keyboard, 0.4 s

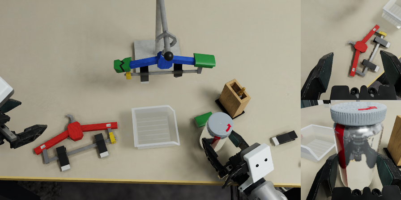R 142 620 234, -52 4 85, 85 1 52, 53. L -224 508 232, 49 65 58, 77 0 -64, 71. Camera 670, 0 89 46, 100 0 0

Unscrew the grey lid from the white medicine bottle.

R> a13 r40 w4 i2 q6 l4 x41 L> d42 r9 s9 i8 e14 l2 x1
